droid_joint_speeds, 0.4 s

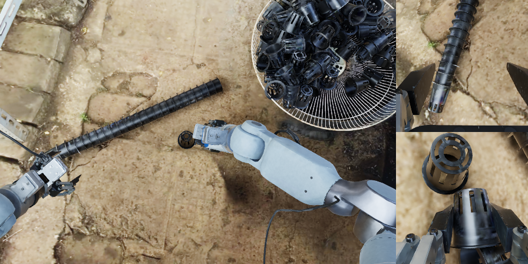R joints -38 66 -28 63 0 -25 -21, 502 -88 20, 39 29 -88, 88 -40 26, 41. L joints -13 -23 95 -90 -47 0 10, 464 284 194, 43 -42 -80, -86 -46 -22, 78. Camera 153 17 1390, 25 -6 -97, -24 -97 0

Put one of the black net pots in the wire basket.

[0.00, 0.00, 0.00, 0.00, 0.00, 0.02, -0.01, 1.00, 0.00, 0.00, 0.00, 0.00, 0.00, 0.00, 0.00, 0.22]
